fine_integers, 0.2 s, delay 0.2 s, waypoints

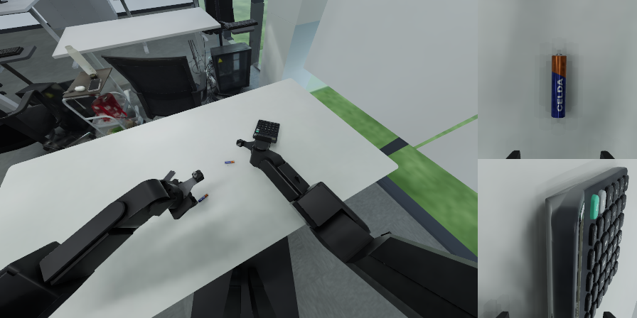R 609 -79 35, 81 -23 -54, 52 -16 84, 44. L 327 197 69, 18 -20 -96, -74 -67 0, 38. Base. Camera 218 23 545, 50 2 -87, 1 -100 -1
60904,-7893,3505,17961,13388,7458,4411,32703,19669,6916,27441,-12213,3855,3780,0,0,0

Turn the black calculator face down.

61770,-8210,2842,17869,13282,7528,4352,32654,19776,6403,27435,-12445,3835,3744,-28,-18,-8
